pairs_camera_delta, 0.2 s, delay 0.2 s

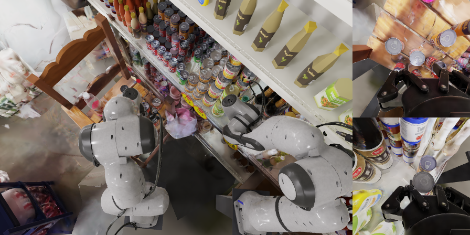R 392 80 1163, 48 45 75, -24 89 -38, 56. L -235 -14 1270, -8 27 96, 12 -95 27, 76. Camera 1335, 0 -30 -95

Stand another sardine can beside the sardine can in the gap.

R: position x=+14 y=+2 z=+16 rotation rx=+1.5 ry=+0.5 rz=-0.2 grip=-40 | L: position x=-12 y=+8 z=+7 rotation rx=-1.5 ry=-0.6 rz=+0.2 grip=-1
